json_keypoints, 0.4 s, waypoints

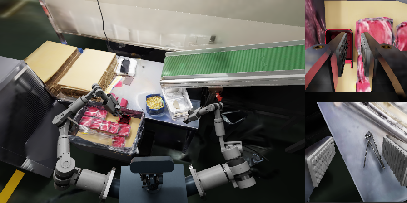R 507 -290 57, 24 34 -91, 76 -65 -5, 56. L 492 231 181, -10 -33 -94, -97 26 1, 16. Camera -156 -6 1311, 56 -1 -83, -3 -100 -1
{"right": {"points": [479.0, -331.4, 166.4, 478.3, -265.8, 59.0, 536.3, -315.1, 55.5]}, "left": {"points": [503.6, 270.5, 293.9, 474.6, 235.4, 181.4, 509.7, 226.1, 181.1]}}

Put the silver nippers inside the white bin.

{"right": {"points": [469.4, -361.5, 156.8, 478.6, -290.8, 52.4, 538.5, -342.7, 52.6]}, "left": {"points": [503.6, 270.4, 294.0, 473.9, 235.5, 181.5, 510.4, 225.8, 181.2]}}
